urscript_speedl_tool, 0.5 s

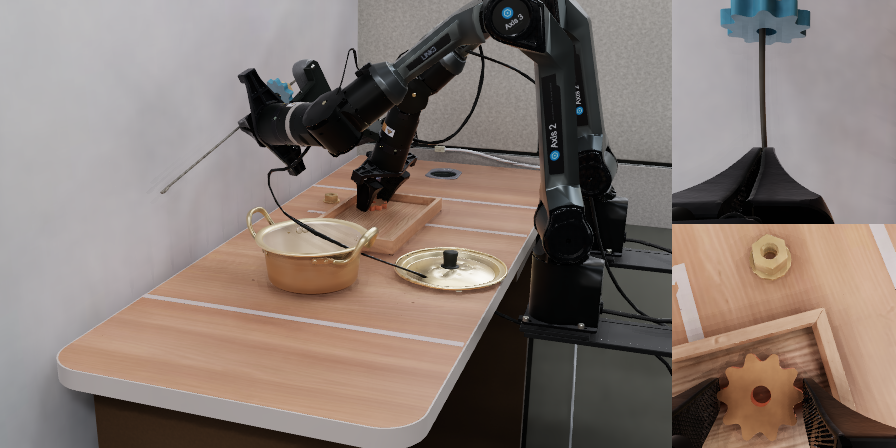R 65 461 1541, -29 93 25, 64 0 77, 55. L -129 267 1292, -57 15 80, 42 90 13, 3. Camera 484, 0 31 95, 100 0 0

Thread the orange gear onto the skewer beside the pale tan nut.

speedl(in_tool([0.012, -0.004, -0.028, 0.04, 0.01, 0.02]), a=5) # right
rq_move(217) # right
speedl(in_tool([0.000, 0.000, 0.000, 0.00, 0.00, 0.00]), a=5) # left
rq_move(255) # left
